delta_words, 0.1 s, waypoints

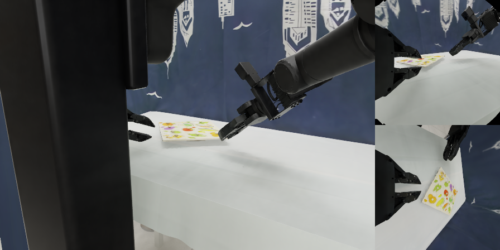R 121 262 812, -49 67 56, 75 0 66, 25. L -119 256 827, 78 37 50, -31 93 -20, 30. Camera 321, 0 28 96, 100 -1 0

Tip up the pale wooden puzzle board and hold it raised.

R down 1 tipaway 0 close 1 L right 22 down 29 away 13 tipaway 0 close 1
